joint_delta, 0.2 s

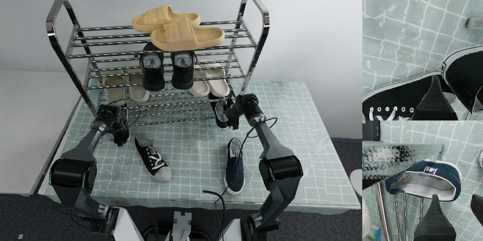R joints 14 103 -94 1 64 90, 426 -199 175, 32 8 -94, -92 -22 -33, 48. L joints -1 89 -68 2 63 -114, 322 282 124, 12 4 -99, 95 28 13, 50. Camera -113 10 907, 57 1 -82, 5 -100 3

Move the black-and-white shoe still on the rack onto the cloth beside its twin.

R500500500500500500501 L502509501497498506496
